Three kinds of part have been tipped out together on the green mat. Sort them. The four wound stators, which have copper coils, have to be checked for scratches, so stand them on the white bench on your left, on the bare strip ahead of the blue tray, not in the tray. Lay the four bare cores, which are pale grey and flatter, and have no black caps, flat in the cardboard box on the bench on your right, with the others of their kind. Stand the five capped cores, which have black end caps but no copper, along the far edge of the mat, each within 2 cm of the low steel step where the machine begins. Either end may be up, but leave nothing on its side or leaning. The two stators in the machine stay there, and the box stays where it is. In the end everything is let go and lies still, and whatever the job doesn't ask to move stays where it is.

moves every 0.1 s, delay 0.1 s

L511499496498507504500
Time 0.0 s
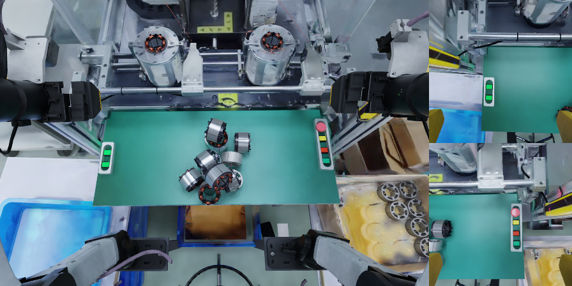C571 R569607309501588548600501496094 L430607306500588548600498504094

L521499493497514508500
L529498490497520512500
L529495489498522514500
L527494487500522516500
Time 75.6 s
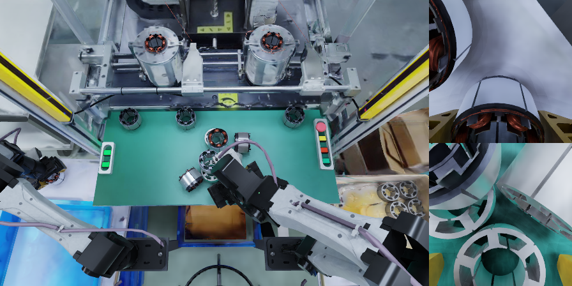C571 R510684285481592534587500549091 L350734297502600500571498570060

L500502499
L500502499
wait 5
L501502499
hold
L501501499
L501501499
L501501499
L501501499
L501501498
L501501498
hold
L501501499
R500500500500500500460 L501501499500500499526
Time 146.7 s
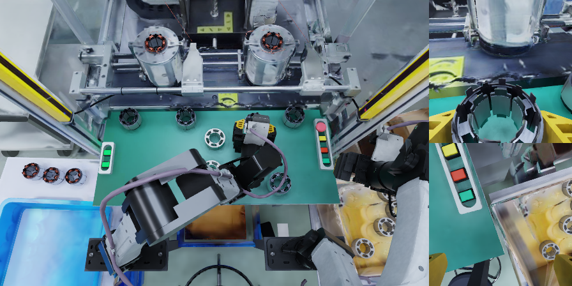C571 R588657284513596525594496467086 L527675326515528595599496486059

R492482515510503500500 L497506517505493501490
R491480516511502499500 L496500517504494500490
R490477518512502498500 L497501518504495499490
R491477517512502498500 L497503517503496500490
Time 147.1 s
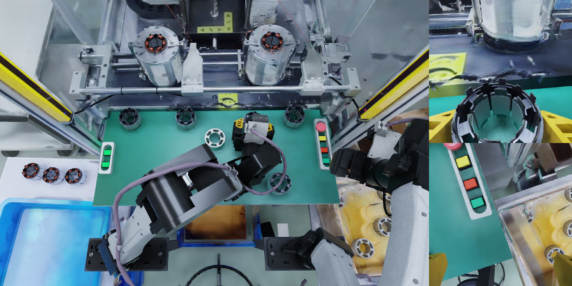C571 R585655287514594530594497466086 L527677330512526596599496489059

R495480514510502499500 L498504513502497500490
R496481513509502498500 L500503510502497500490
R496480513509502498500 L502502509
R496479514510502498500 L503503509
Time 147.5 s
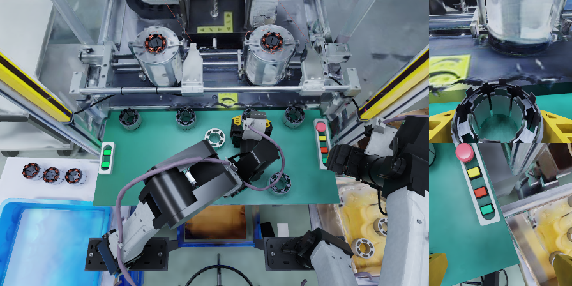C571 R582653289514593534594499466086 L526678332510526596599497490059

R499481512509502498500 L501502508
R498481512509502498500 L501503507
R497480512509501498500 L501504506
R497479512509501497500 L501504505
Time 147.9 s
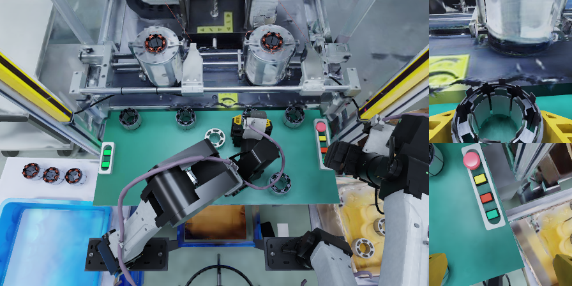C571 R581652290514592537594500465086 L526679333510526596600497491059

R499481511508502497500 L501503505
R501482509507502498500 L501502505
R502484508506502498500 L501501505
R502484508506501498500 L501501505
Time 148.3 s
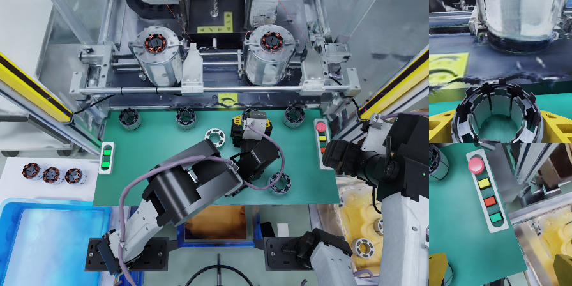C571 R580651291515591539594500465086 L526680333510526596600497491059

R502484508506501498500 L501501505
R501484508506501498500 L500501504
R501487506505501498500 L499500503
R500492503503501499500 L499499502
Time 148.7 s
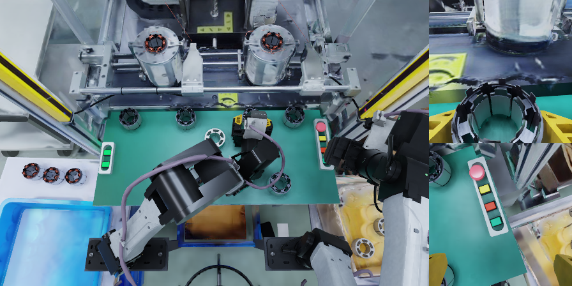C571 R581648293516589542594500465086 L527680334510525596600497491059

R500497502 L498499501
hold
hold
hold
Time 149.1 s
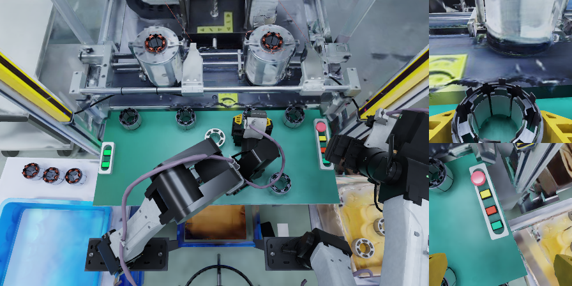C571 R581647293517588544593500464086 L526680334509524597600497491059

hold
hold
hold
L500501500500501500515
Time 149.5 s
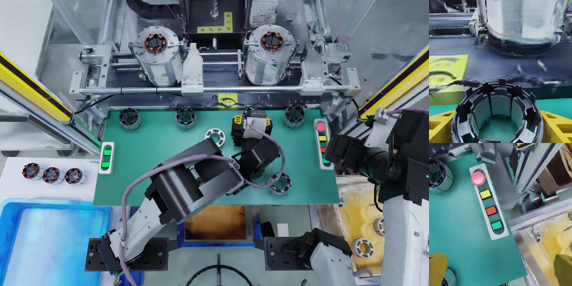C571 R581646293517588544593500464086 L526680334509524597600497492059

L500501500500501500515
L500501500499500501513
L500505498
L500504498
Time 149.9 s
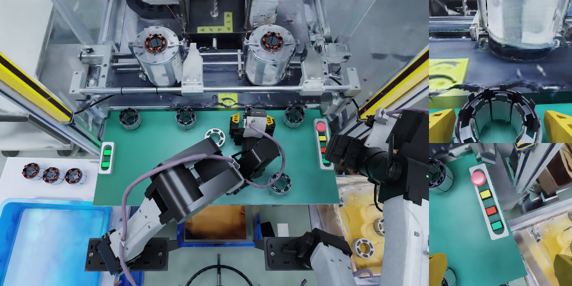C571 R581646293517588544593500464086 L526679335508523597600496492073

L500502498
L501489495500501498500
L502476491501501497500
L500462485501501496500
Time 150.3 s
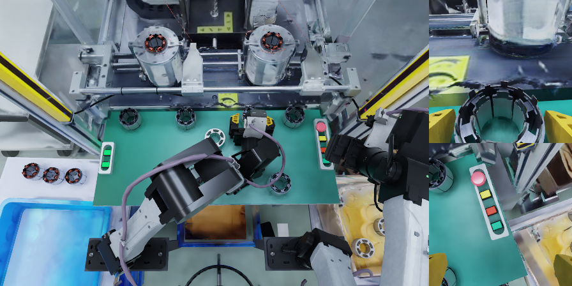C571 R581646293517588544593500464086 L526679335508524597600498493073

L498452481500500496500
L499456480499499495500
L497463480497498495500
L491469479494497496500
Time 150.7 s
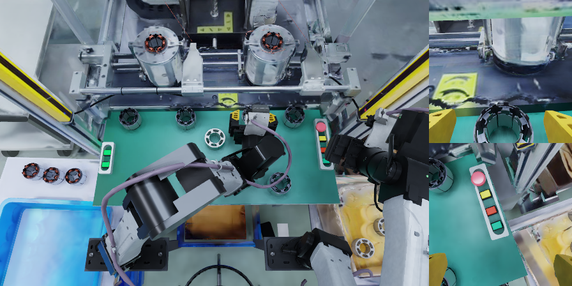C571 R581647293517588544593500464086 L525666331507527596600498494073

R489502502500499500500 L483472479491496496500
R478503505501499501500 L480469479491495494500
R471505506 L474473480491495493500
R470507503501502501500 L470479481491495492500
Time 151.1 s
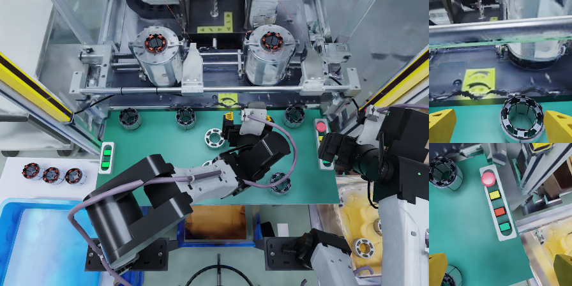C571 R574646296514588546595500469086 L517658325500539592600502499073

R471510501500504501500 L466486482491496493500
R472513499500505501500 L464491484491497493500
R473515498499506501500 L461495487491497494500
R474517498498507501500 L461496487491497494500
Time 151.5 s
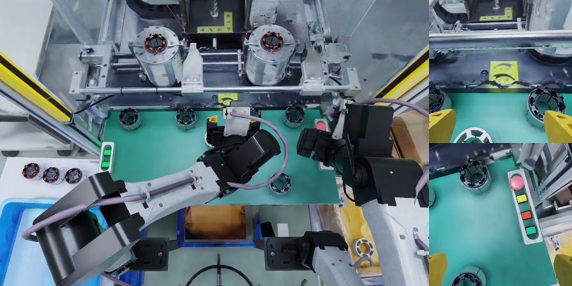C571 R563646299512586549596502472086 L507654320497546589600501503073

R475517499498507501500 L462497487491498495500
R476518499498507500500 L462498487491498495500
R476518498498507500500 L461499486491498495500
R476517498499507499500 L461500486491498495500
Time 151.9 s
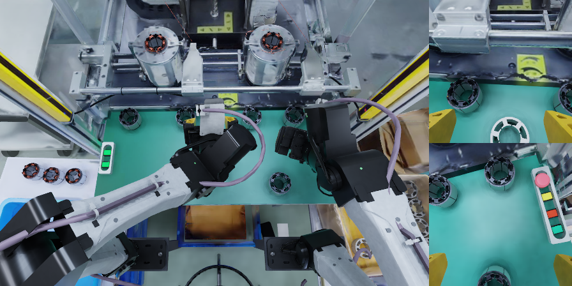C571 R550648301511586550596504473086 L492651317494555583600499508073

R476516499499508499500 L462501485491499495500
R477514500500508498500 L462502485491499496500
R477512501501508498500 L463503485491499496500
R476508503502507499500 L464504485490500497500
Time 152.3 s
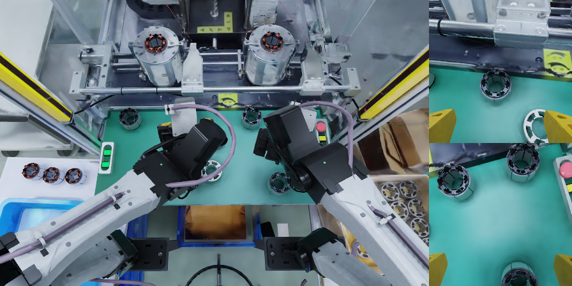C571 R539653301512587548596502472086 L478649314491561579599496514073

R475504505503507499500 L464505484490500498500
R474503506504507499500 L464505483490501498500
R473503506504506499500 L465505483490501498500
R474504506504506499500 L466506483490501498500
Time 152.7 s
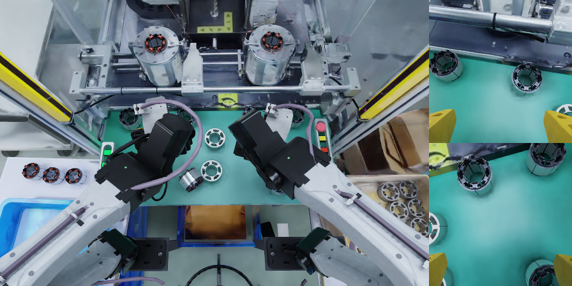C571 R528655302514586549596501471086 L463647310488568573598496520073

R474504506504506499500 L467506483490501498500
R474504505504506499500 L467507482490501498500
R474504505504506499500 L468507482491501497500
R474504505504506499500 L469506482491502497500
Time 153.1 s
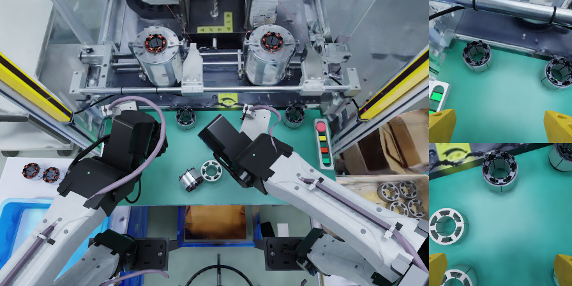C571 R516656303515585550595502470086 L449646305485574566596496526073

R474504505504505499500 L470506482491502497500
R474505505504505498500 L471505482490502497500
R474506505504505497500 L472502484491502497500
R475507505503505497500 L473497486493503496500
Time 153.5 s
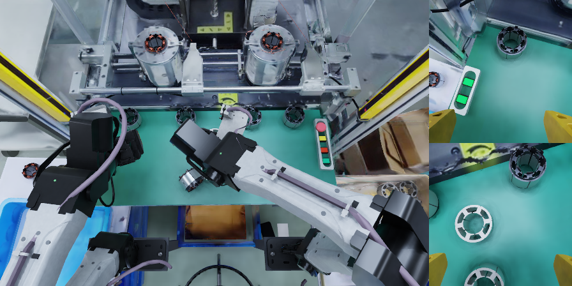C571 R505658305515584553595503468086 L435649298482582555594499534073

R479508504503505497500 L476492490496503496500
R483507504503504497500 L481492492498504497500
R488506504503504497500 L487493494498505497500
R496504503502503497500 L495494497499505497500
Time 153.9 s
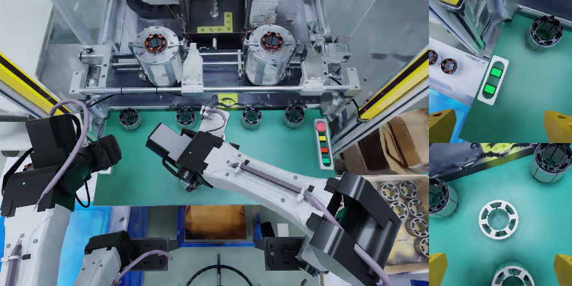C571 R496660306517583554594503467086 L424648294481585548593499538073

R502506504502503497500 L497495499500505497500
R505509504501502497500 L496497499499504497500
R505510505501502497500 L495497498499503497500
R506511505501502497500 L496497499500503498500
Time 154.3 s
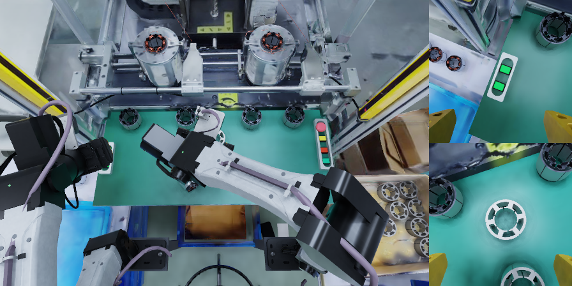C571 R494661307517582554594504466086 L421647292482586547593499538073

R508511504501502496500 L497496500500503498500
R510511504500502496500 L498496500500502498500
R511512504500502495500 L497496500500502497500
R511513504500501495500 L498497500500502497500
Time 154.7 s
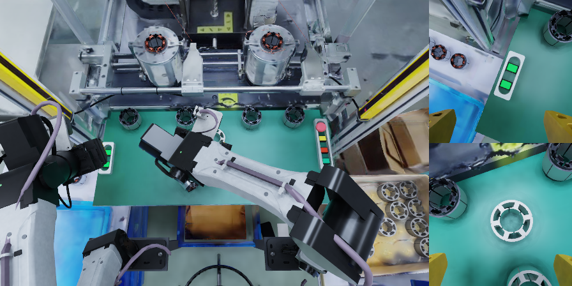C571 R493662307516582555594505466086 L418647291481587545592500538073

R511512502500501495500 L500497501500502497500
R513511501499501494500 L503497503501503498500
R515511500499501494500 L504497503502503498500
R515511500499501494500 L504497503502503498500
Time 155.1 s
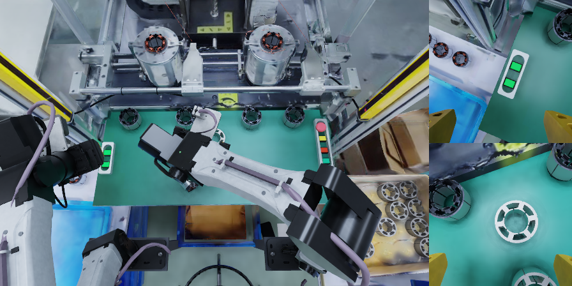C571 R492663308515582556594507466086 L417647291482588544592500539073

R515510500499501494500 L504497503502502498500
R515511499499501493500 L504497503502502498500
R513509500499501494500 L504497503
R510506500499501496500 L503498502
